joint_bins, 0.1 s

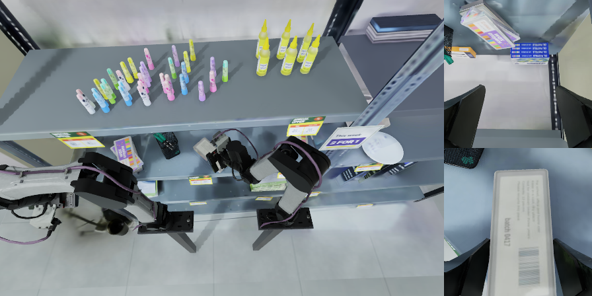R joints 44 94 23 47 0 0, 272 37 48, 65 64 -41, 70 -71 0, 77. L joints 91 93 89 -86 27 -89, 102 515 228, 46 1 -89, -2 100 0, 87. Camera -199 15 880, 52 -1 -85, -3 -100 -1

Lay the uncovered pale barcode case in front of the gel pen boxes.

128 132 127 134 127 127 182 128 128 128 128 128 128 255
